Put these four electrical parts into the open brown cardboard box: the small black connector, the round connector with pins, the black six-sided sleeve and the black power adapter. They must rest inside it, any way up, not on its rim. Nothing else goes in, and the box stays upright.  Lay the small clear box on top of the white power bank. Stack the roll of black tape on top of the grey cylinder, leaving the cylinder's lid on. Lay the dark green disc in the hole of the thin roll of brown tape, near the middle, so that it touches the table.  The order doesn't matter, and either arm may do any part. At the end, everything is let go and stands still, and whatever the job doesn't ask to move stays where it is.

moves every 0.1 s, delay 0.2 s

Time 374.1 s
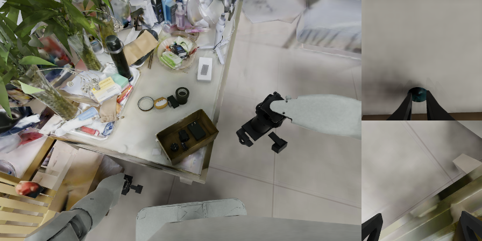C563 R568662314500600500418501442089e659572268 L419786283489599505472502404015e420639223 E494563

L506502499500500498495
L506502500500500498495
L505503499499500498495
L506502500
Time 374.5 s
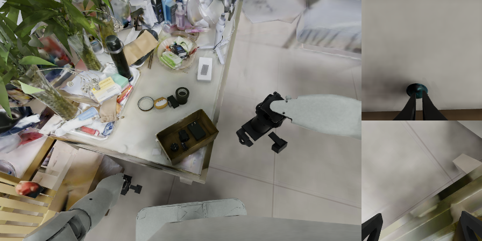C563 R568662314500600500418501442089e659572268 L419786282489599505472502404003e420639223 E494563

L507502501
L504502500
L502502501
L502502500
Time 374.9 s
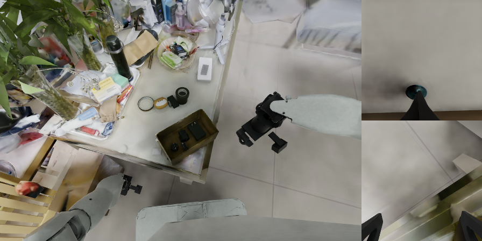C563 R568662314500600500418501442089e659572268 L419786282491599504472502404000e420639223 E494563

L503502500
L502502500
L501502501
L501502500
hold
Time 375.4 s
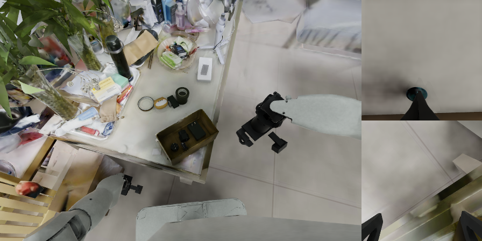C563 R568662314500600500418501442089e659572268 L420786282491600504472502404000e420639223 E494563

hold
L499502500
L497499501499501497522
L496497502499501494522
L490498504498500493529
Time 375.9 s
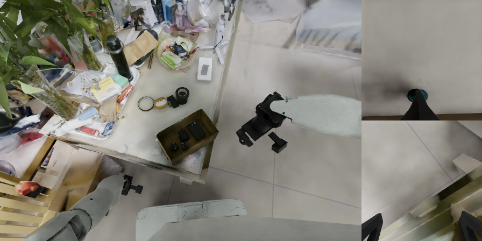C563 R568662314500600500418501442089e659572268 L422786282494600503472501404007e420639223 E494563

L483500505498500494516
L487503506500500497508
L495505504
L503507502
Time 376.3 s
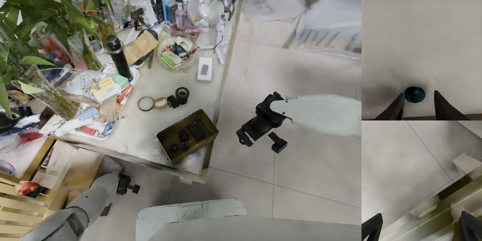C563 R568662314500600500418501442089e659572268 L417786283502600501472502404036e420639225 E494563

L502507501
L500505500
L500502502
L499502502
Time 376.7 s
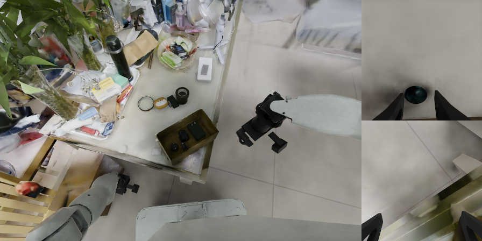C563 R568662314500600500418501442089e659572268 L418787283503600501472502404036e422639227 E494563

L499502501
L499502501
hold
hold
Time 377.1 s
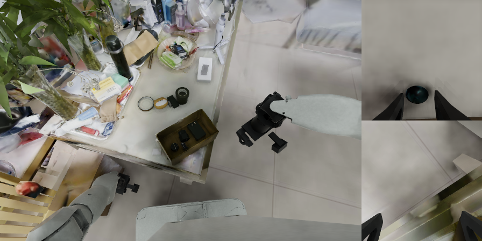C563 R568662314500600500418501442089e659572268 L418787283502600501472502404036e423639227 E494563

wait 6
L500502501499499501500
L500502503499499503500
L501503503
L500505502
L497505500
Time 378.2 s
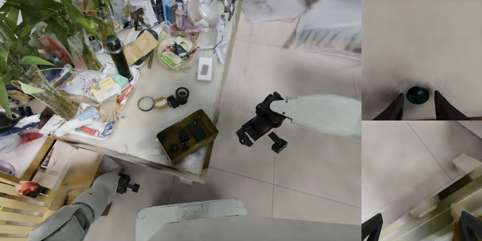C563 R568662314500600500418501442089e659572268 L419788284502600501472501404036e424640228 E494563

L496505499
L497503500
L499502501
L499502501
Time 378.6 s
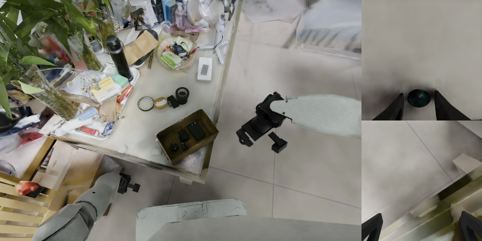C563 R568662314500600500418501442089e659572268 L418789283500600500472500404036e426640229 E494563

L499502501
hold
hold
L499502499
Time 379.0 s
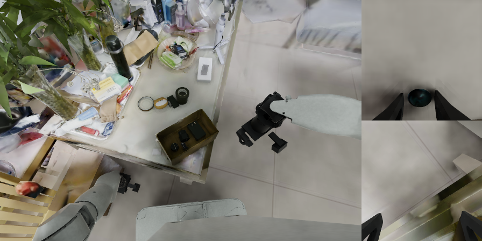C563 R568662314500600500418501442089e659572268 L418789284500600500472500404036e426640230 E494563

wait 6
L498501501
L496501501
L496502500
L497503501
L500503501
L502503501
L502503502502500499495
